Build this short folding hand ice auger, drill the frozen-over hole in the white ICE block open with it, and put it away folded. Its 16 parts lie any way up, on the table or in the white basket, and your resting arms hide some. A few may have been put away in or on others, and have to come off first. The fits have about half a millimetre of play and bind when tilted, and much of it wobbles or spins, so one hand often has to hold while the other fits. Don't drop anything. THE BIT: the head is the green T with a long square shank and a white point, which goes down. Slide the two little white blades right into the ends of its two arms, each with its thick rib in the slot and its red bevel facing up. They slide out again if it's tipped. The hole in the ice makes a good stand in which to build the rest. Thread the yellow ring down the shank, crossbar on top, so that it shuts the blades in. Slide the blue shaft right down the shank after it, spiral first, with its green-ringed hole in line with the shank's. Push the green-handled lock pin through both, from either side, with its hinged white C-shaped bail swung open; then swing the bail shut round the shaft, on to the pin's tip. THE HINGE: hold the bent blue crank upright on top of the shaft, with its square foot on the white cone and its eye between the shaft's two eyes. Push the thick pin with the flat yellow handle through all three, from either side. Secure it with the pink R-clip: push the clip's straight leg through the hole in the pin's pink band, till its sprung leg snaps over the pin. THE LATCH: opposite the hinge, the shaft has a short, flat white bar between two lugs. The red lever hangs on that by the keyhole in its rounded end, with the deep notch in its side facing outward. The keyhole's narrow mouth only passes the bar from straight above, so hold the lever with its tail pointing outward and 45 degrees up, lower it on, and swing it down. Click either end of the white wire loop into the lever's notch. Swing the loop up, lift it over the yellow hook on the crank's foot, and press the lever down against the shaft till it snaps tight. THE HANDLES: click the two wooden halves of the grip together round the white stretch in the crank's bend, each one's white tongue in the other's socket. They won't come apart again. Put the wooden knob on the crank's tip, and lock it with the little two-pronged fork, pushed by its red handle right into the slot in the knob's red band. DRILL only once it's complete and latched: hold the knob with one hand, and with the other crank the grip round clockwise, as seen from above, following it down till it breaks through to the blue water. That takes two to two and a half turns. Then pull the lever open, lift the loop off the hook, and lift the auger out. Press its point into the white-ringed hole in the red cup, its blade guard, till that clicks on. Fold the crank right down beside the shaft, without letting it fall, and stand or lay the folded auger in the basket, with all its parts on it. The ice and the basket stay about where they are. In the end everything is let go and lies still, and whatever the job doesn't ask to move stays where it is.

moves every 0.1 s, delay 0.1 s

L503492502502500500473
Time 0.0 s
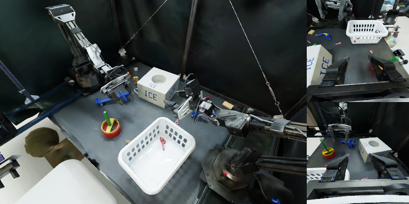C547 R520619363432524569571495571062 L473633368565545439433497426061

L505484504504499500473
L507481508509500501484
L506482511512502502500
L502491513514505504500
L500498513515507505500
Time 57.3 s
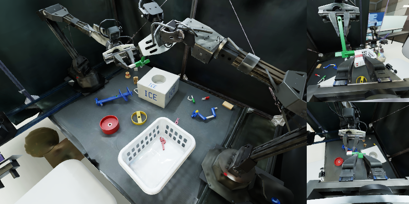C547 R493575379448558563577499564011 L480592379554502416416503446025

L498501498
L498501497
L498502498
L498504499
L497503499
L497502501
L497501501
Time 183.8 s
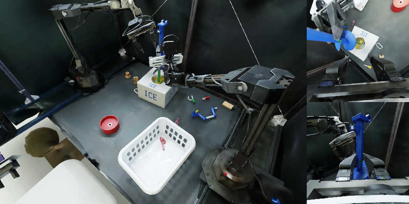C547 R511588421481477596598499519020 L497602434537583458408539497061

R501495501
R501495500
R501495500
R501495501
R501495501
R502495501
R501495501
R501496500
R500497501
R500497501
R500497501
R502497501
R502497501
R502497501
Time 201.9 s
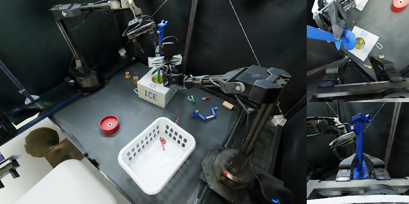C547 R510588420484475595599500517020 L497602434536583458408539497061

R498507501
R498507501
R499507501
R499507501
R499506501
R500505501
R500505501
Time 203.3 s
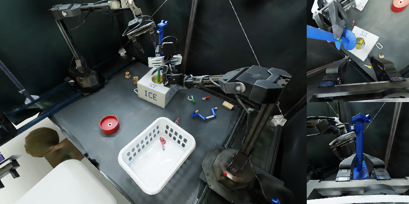C547 R510588420484475596599500517020 L497602434536583458408539497061

hold
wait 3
R500497500
R499495500
R499496500
R500495500
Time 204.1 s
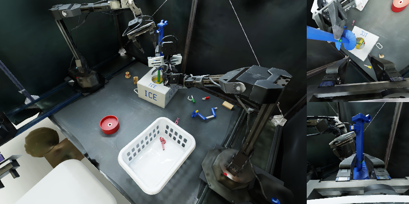C547 R510588421484476596599500517020 L497602434536583458408539497061

R500496499
R500495499
R500496499
R500496499
R500496499
R500496499
R500496499
R500496499
R500497499
R500497499
R500497499
R500497499
R499498500
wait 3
R499500500
R499501500
R499502499
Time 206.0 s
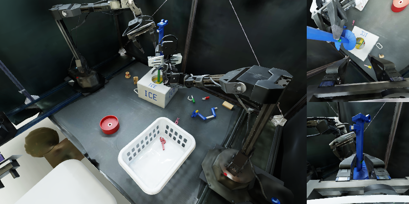C547 R510588421484476596599500517020 L497602434536583458408539497061

R498502499
R498502500
R499502500
R500503501
R500504501
R500505501
R500506501
R500507501
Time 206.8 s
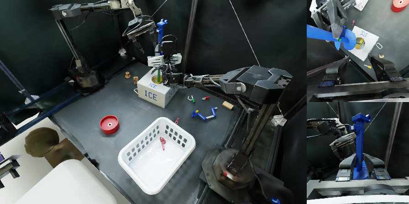C547 R510587420484475596599500517020 L497602434536583458408539497061

R500508501
R500508501
R500508501
R500508500
R501508500
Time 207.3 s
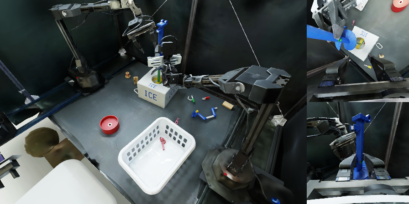C547 R510587421484475595599500516020 L497602434536583458408539497061

R500508500
R500508500
R500508500
R500507500
R501505500
R501504500
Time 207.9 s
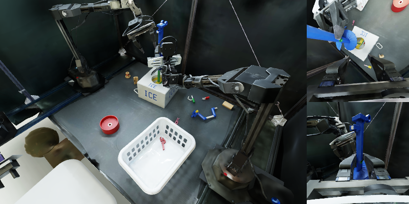C547 R510588421484475596599500517020 L497602434536583458408539497061

R500503500
hold
hold
hold
hold
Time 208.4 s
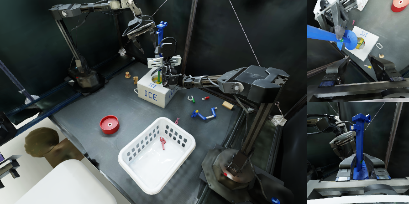C547 R509589420484476596599500517020 L497602434536583458408539497061

R500503500
R500505500
R501506501
R501506501500501499490
R500507501
R501506501
R500506500500501500490
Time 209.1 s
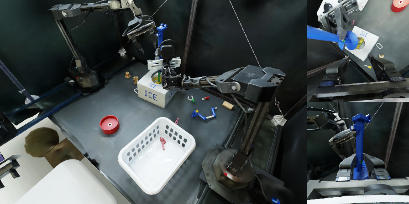C547 R510592421484476596599499516020 L497602434536583458408539497061

R500507500
R500507500
R501507501499502500490
R501508501
R500507500
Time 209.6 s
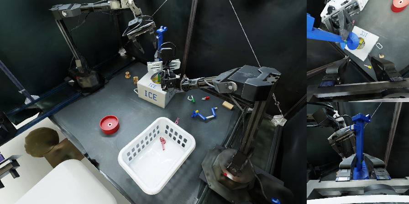C547 R510595421486476596599499515020 L497602434536583458408539497061

R500507500
R500508501
R501508501
R501508501500501500490
R501508500
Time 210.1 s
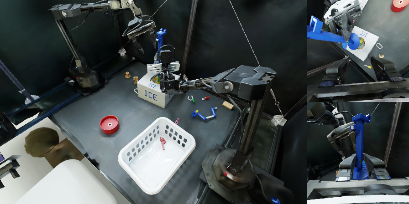C547 R509597421486476596599499514020 L497602434536583458408539497061

R501507500
R501507500
R501508501
R501507500
R501508500
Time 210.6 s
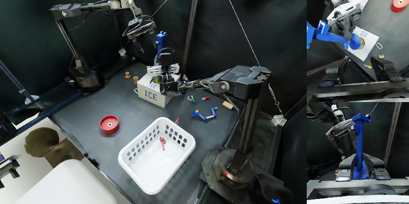C547 R509600421487476596599499513020 L497602434536583458408539497061

R501509500
R500508500
R501508500
R501509500
R500507500
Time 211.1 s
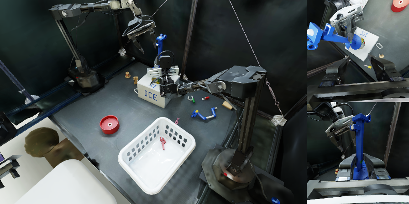C547 R509603421487476596599500513020 L497602434536583458408539497061

R501507500
R501509501
R501508501
R502508501
R502508500
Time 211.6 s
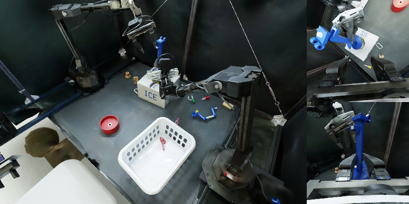C547 R509607421487476596599499513020 L497602434536583458408539497061

R502507500
R502507500
R502508500
R501508500
R501508501
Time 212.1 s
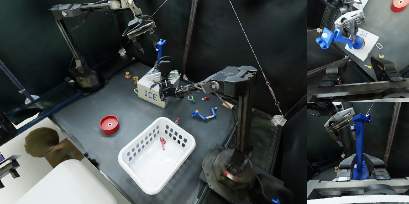C547 R509609421487476596599500513020 L497602434536583458408539497061

R501509501
R501507500
R502506500
R502507500
R502507500
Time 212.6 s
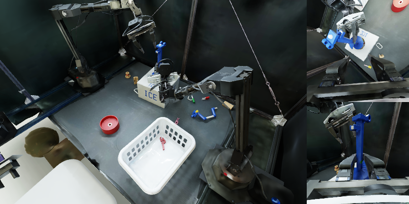C547 R509612421487476596599499513020 L497602434536583458408539497061

R502507500
R502509500
R502507500
R502509500
R502512501
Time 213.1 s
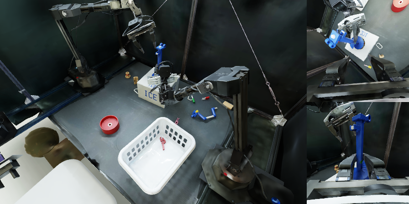C547 R509614421487475596599499513020 L497602434536583458408539497061

R502513501
R500500500500500500490
hold
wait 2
R501501502
R501500503497501500490
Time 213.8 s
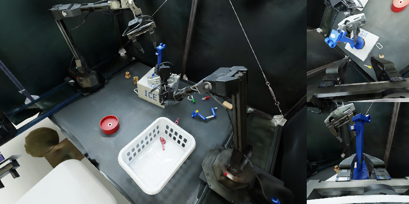C547 R509614420487473595599499513020 L497602434536583458408539497061

R501503503
R500506502
R500506501
R500508501
R501511502
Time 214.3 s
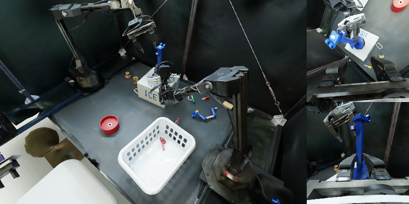C547 R509614421487474596599500513020 L497602434536583458408539497061

R500511502
R500510502
R500511501
R500510501
R500510501
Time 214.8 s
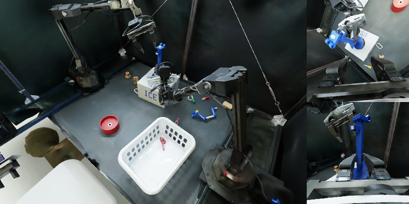C547 R509614421488473596599500513020 L497602434536583458408539497061

R500511501
R500510501
R500510501
R500510501
R500510501
R500508501
R500507501
R500509502498500500517
R500509502498500500517
R500507501498500500514
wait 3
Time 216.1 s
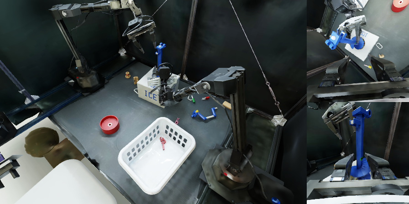C547 R509617421488476596599500513035 L497602434536583458408539497061

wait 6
R501499491
R502500483
R504498477500500500492
R504497475499499500492
R519498484495501499495
R532499493491502498500
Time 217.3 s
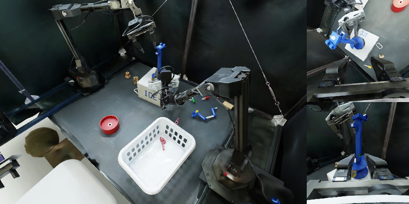C547 R511617414487477597599499513028 L497602434536583458408539497061

R531499499491502499500
R536500499490503499500
R538501496488502498500
R540502495488502498500
R542505493487503498500
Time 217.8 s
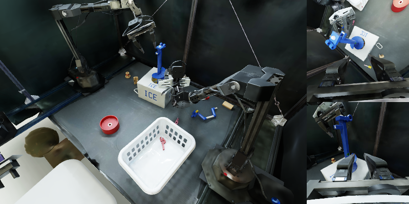C547 R525616412489492599599501511028 L497602434536583458408539497061

R541507489486502499500
R539509487486501499500
R537514484485501499500
R535519482484500499500
R530519483485500499500
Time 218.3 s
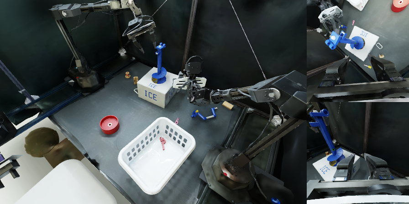C547 R542618406491512599600503508028 L497602434536583458408539497061

R527523481484499499500
R525528478482499499500
R519525482485499499500
R517529483484499499500
R516534481482498499500
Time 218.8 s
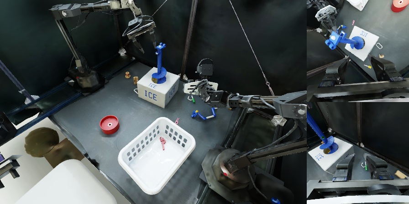C547 R552625399490532594599506508028 L497602434536583458408539497061

R513529485485499499500
R512532487485499499500
R510538487482499499500
R509532489485499499500
R509535494486501499500
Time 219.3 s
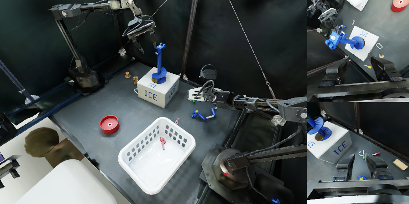C547 R558637392488553584599508509028 L497602434536583458408539497061

R509541497485501498500
R509540499485501498500
R510533504489502498500
R509526508493503498500
R508522509495503497500
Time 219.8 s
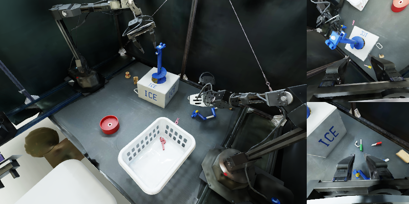C547 R561651390490568573600507506028 L497602434536583458408539497061

R507517509496503498500
R506514509497502498500
R505510508498502499500
R504508508
R503508509
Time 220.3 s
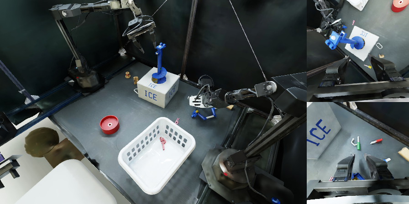C547 R563658392495572569600505503028 L497602434536583458408539497061

R502507510
R501507510
R501507509
R502505507
R502504505
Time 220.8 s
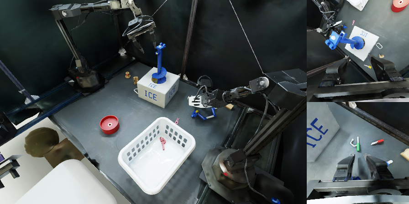C547 R563661394495572569600505502028 L497602434536583458408539497061

R501502504
R501502504
R501501504
R501501504
R501501503
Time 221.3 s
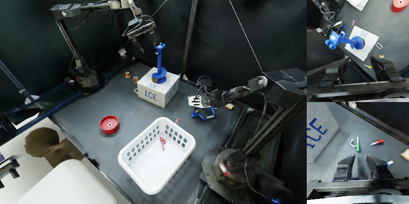C547 R564661394495572569600505502028 L497602434536583458408539497061

R501501502
hold
hold
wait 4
R496499501499501496500
R491499502499502494500
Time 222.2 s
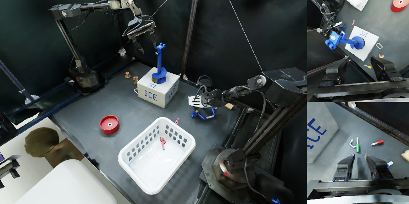C547 R564662395495572569600505502028 L497602434536583458408539497061

R490501504499503496500
R491505505499503500500
R496507506
R498508507
R498506506
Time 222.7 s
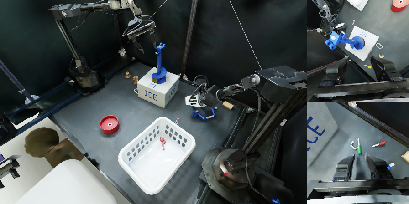C547 R562663397501573568600499500028 L497602434536583458408539497061

R499505506
R500505505
R500505505
R500504506
R500504505
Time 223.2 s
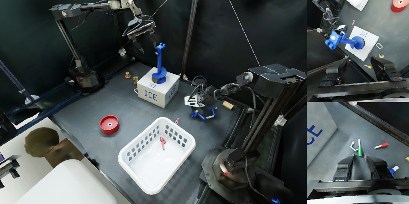C547 R562666400501573568600499500028 L497602434536583458408539497061

R500502503
hold
hold
hold
hold
R500501499499500500472
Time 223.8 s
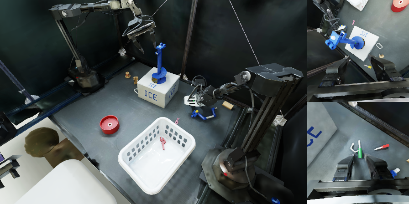C547 R562667401501573569600499500028 L497602434536583458408539497061

R500500499500500500472
R500500499500500500486
R500500499500500500489
R501501499500500500489
R501501499500500500489
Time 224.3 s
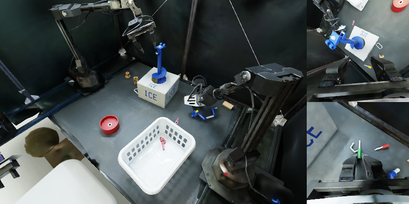C547 R562667401500573568600499500011 L497602434536583458408539497061

hold
hold
hold
hold
hold
hold
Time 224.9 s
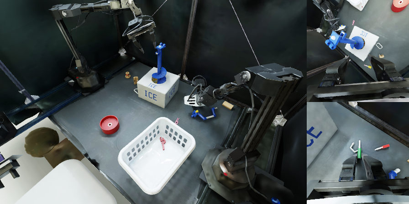C547 R562667401500573569600499501011 L497602434536583458408539497061

R500496499 L501506501502496499500
R500492499 L500511501504492498500
R500488500 L498517500506488496500
R499486501 L497518498508486493500
R499486501 L495519498509486490500
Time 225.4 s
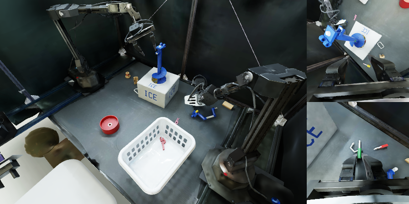C547 R562666400501574568600498501011 L497606434541584464409541490061

R498486502 L494518498509487488500
R494479506503499503490 L493515497507489485500
R490473510504498504490 L492513495506491484500
R485465514506494505490 L492509495505494485500
R480458517507491506490 L493506493503497488500
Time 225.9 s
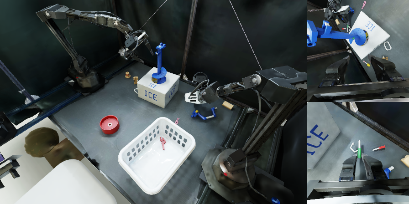C547 R561659400498573568600500502011 L494614433563576485423559478061

R479458517507490506490 L494505494502499490500
R477457516506486505490 L496503497502499494500
R474456513506483505490 L499501498501500497500
R480464510505486503490
R479466507504484501490
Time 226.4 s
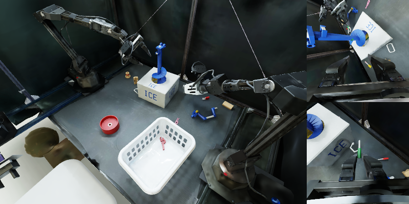C547 R552645404480568570598508521011 L493616431571569488430568477061

R477464506504481501490
R476462504504479500490
R477463502504478500490
R477465500504477499490
R478466499505477499490
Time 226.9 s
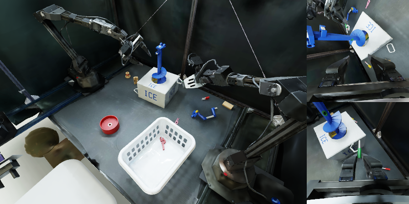C547 R543634404460567563587507548011 L493616431571569488430568477061

R477467500505478499490
R476469501504478498490
R475474505503482498490
R474481508503486499490
R475485509503489499490
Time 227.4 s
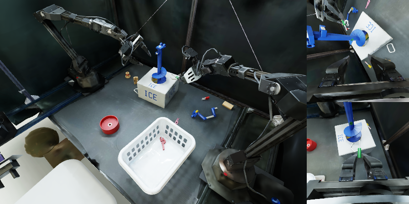C547 R535625403445567550569504572011 L493616431571569488430568477061

R480487507503491500490
R483489508502494501490
R486490509502497501490
R485491509502498501490
R486491508
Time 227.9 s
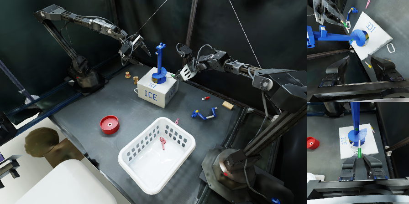C547 R529624405442567545563502578011 L493616431571569488430568478061

R486490508503499501490
R487490509503499501490
R487490508
R490491506
R492491505
